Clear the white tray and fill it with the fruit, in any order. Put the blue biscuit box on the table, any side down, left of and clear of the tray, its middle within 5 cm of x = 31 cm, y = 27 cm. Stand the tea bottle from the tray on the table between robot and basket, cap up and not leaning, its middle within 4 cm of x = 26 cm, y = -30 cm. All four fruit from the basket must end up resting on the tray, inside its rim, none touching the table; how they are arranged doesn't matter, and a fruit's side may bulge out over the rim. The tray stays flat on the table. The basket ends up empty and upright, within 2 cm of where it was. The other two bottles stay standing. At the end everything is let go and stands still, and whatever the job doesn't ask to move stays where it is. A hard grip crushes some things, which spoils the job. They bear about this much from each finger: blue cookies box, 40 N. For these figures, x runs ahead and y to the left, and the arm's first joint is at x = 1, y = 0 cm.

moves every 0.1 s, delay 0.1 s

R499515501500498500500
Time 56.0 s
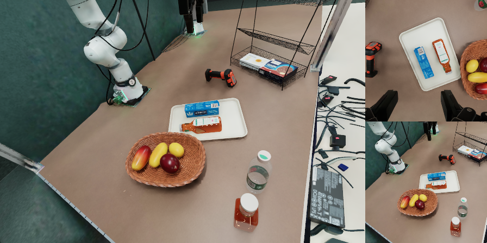C547 R503553401496600501459499409068e401489458

R498530501500496500500
R498530501500496499500
R496537502500495499500
R495539502500494499500
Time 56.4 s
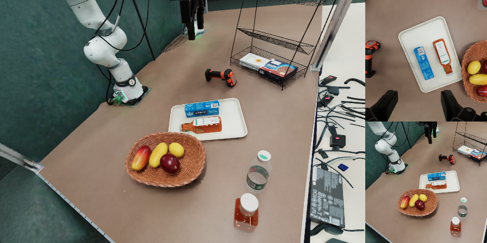C547 R503560401495600501461499408068e401489458

R493543502499493498500
R493534503499494498500
R491535503499494498500
R490535503499493498500
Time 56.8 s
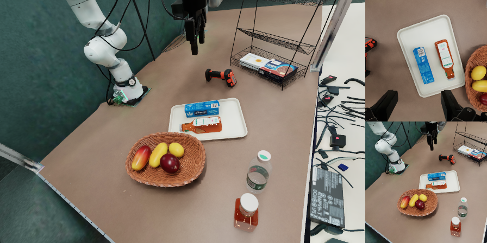C547 R503575401495600501466499406068e401489458

R490539503499492498500
R490532503499494498500
R490533503499494498500
R491535502499494498500
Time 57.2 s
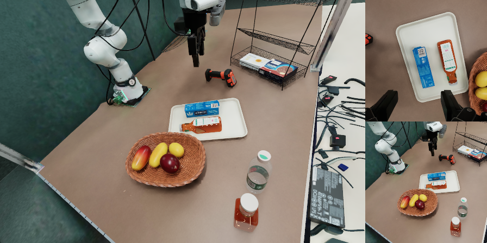C547 R502585402496600501471500404068e401489458

R491540501499493498500
R492533501499494498500
R492536500500494498500
R494538499500493498500
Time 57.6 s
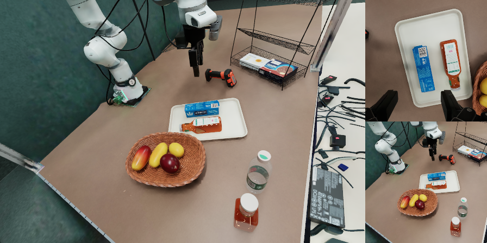C547 R500598403497600500477500403068e402490458

R494544498500493498500
R496537498500494499500
R496539499500494499500
R497540499500494499500
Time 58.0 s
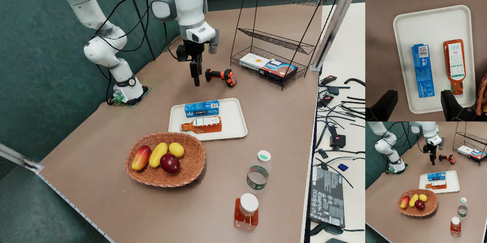C547 R498610404497600500483500401068e404490457

R496541499500494498500
R496536499500495498500
R496532498500495498500
R497526498500496499500
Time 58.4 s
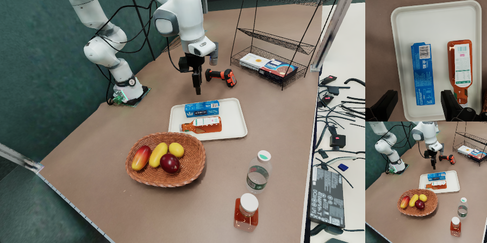C547 R497622404498600500488500401068e408492455

R498521498500496499500
R498517498500497499500
R499514498500497498500
R498512498500497498500
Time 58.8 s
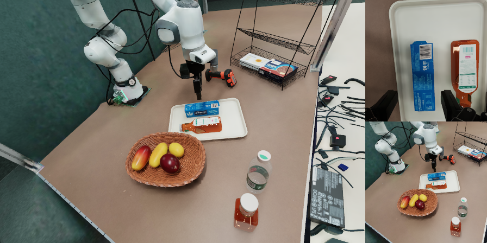C547 R497628404498600500491500400068e411493453

R498510498
R498510498
R498510498
R499509498
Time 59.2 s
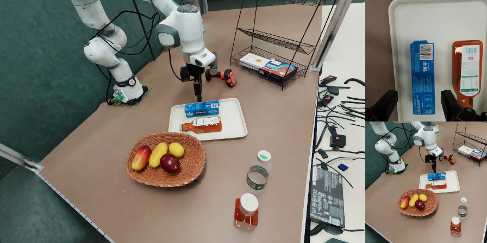C547 R496630404498600499493499400068e412493453

R499506498
R499504498
R499501498
R499500498
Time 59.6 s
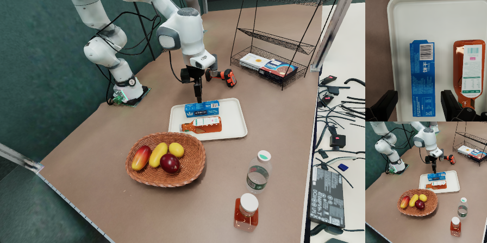C547 R496632404498600500493499400068e413494452

R499500498
R499500498
R499500498
hold
hold
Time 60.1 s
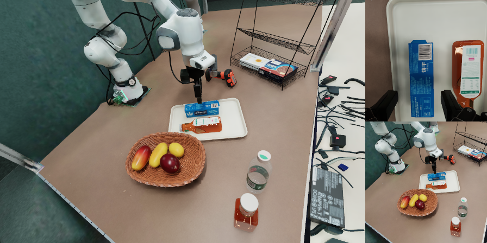C547 R496632404499600499494499400068e413494452

hold
hold
hold
R502511500
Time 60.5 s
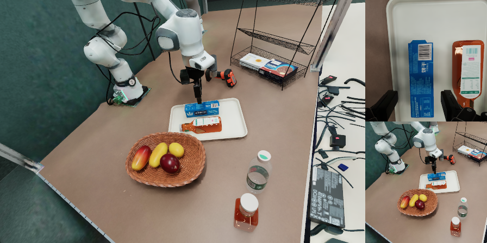C547 R496633404500600500493500400068e413494452

R504523498
R505536497
R505546497
R504546497
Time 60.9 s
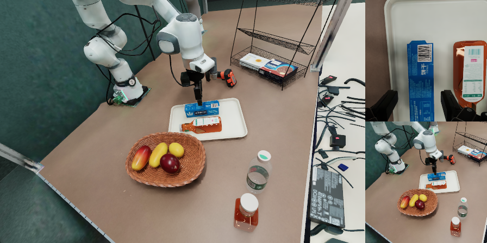C547 R496637403501600499493499400068e416495451

R504542498
R504535498
R505530497
R505519498
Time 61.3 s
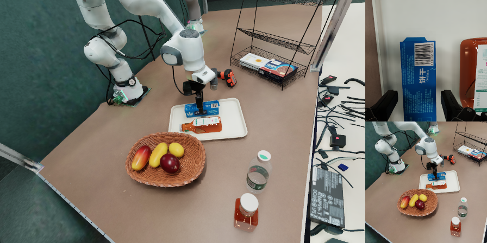C547 R496650404500600500493500400068e423499447

R504511499
R504505499501499500460
R505502499501499500460
R504501499500499500460
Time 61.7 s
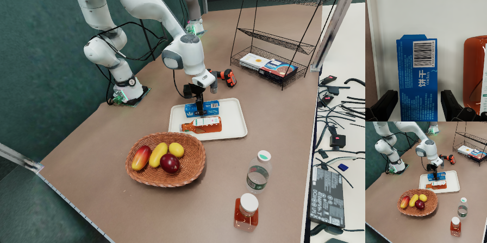C547 R496653404500600500493500400062e425501446

R504501499500500500460
R503497499500500501460
R503491500500500501460
R503483499500500501460
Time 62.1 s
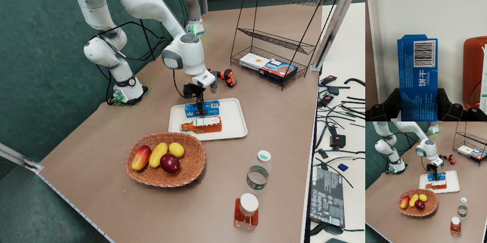C547 R496652403500600500494500400049e424501446

R503475500
R502476500
R500479501
R499484502
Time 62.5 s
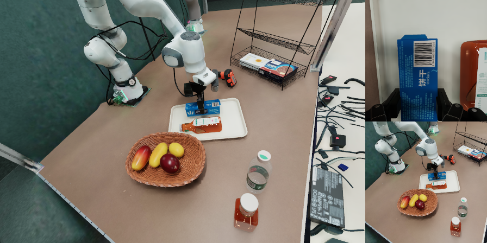C547 R497649403500600500494500400049e424500446

R498489502
R497491502
R497492502
R498492502
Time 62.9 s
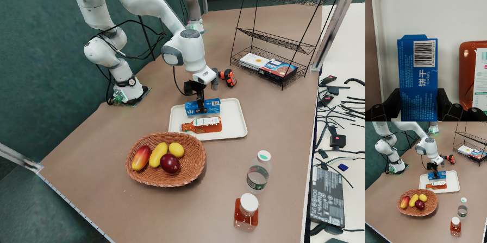C547 R497648403500600500494500400049e422499447

R499493501
R500495500
hold
hold
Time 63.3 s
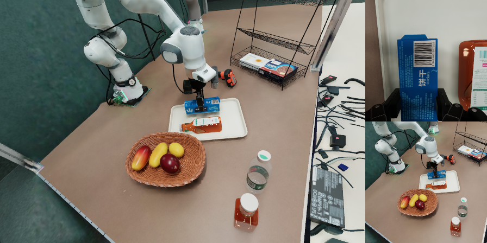C547 R497646403500600500494500400049e421498448

R500502500
R500502501
R500502501
R500502500
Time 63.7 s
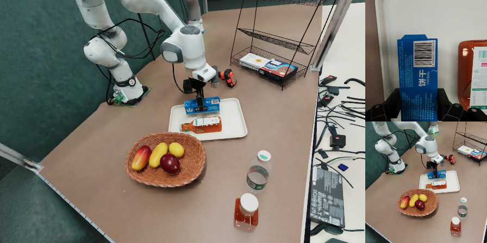C547 R497645403499600500494500400049e421498448

R500502500
R500502500
R500502500
R500502500
R498492510500497500490
R496482520500494500490
R494477533500492500490
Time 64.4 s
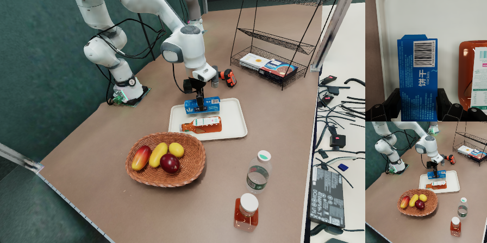C547 R497645404499600500495500400049e420498448

R491472542500491499490
R488471548500490499490
R488476537500492499490
R487478537500492499490
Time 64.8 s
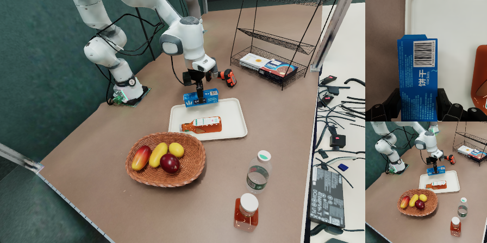C547 R496640415499600500503500400049e416495453

R487479537500492499490
R487478542500491499490
R490481534500493499490
R490480536499493499490
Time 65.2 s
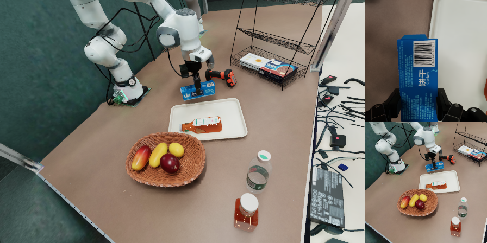C547 R494636426498600500511501401048e409492458

R490479537500492499490
R489478542500491499490
R491480534500493498490
R490479536500493498490
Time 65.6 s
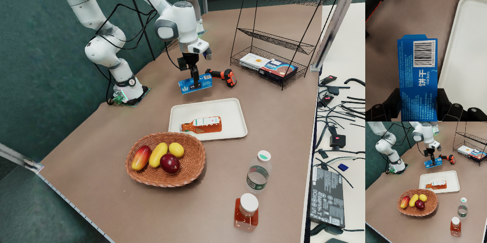C547 R492632437498600500519500402048e404490462

R490479538500493498490
R489478544501493498490
R492480537501494498490
R491479539501494498490
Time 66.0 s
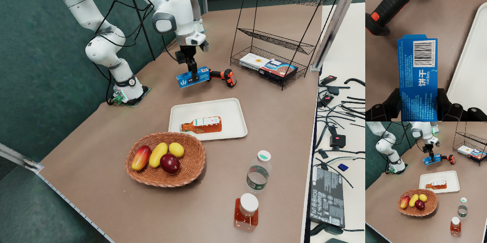C547 R490628447498600498527499404048e397488466

R491479541502494498490
R491478547502493498490
R493481539503495498490
R492480541503495498490
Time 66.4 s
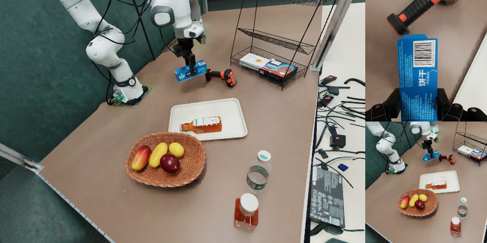C547 R487624458498600497535498406048e391487469

R491479542503494498490
R491477547503493498490
R493480540503494498490
R492480542503494498490
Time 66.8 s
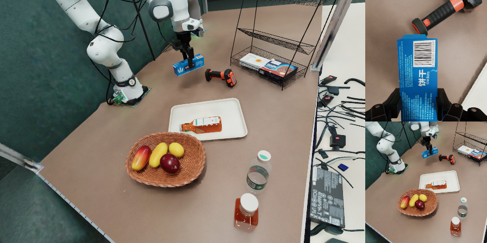C547 R486620469498600497541498409048e386487471

R491481543503494498490
R490481548503493498490
R492483540503494498490
R493497538503494498490
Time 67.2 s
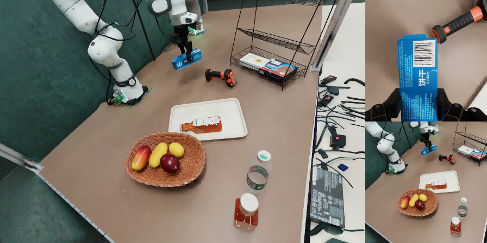C547 R483616481498600496549498413048e381487473

R493510537504493499490
R494516532504494499490
R498528525504496499490
R502538519505497499490
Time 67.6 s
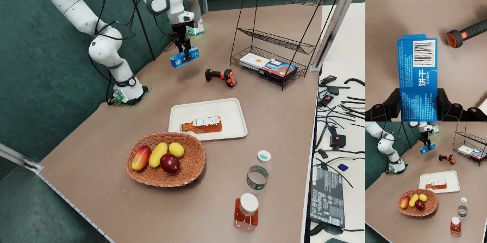C547 R481618488499600496554497416048e381488473

R504539514505498499490
R505544511505498500490
R506547510504498500490
R507541508503498500490
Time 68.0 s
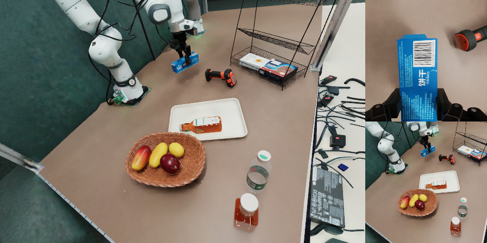C547 R480629490500600498556498417048e388488473

R507541506502498500490
R508538505
R508534504502499499490
R507530504
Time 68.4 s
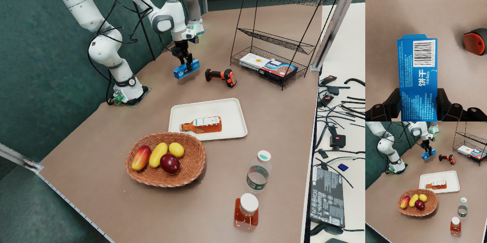C547 R480640491499600498558499418048e399489472

R507521504
R507517503501499499490
R507514503
R508513503
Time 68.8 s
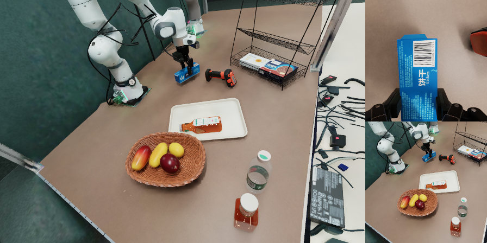C547 R479647491499600499559500419048e407490471

R508513503
R508513502
R509513502
R509513502
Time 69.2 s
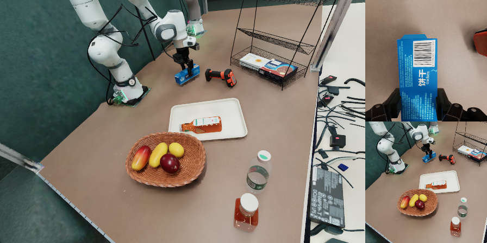C547 R479650491499600498559499419048e410491471

R509511501
R510508501
R510505501
R511503501
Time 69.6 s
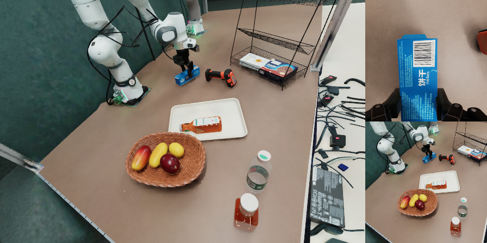C547 R479652492499600498559499419048e413492470

R511503500
R511503500
R509503500
R506503501
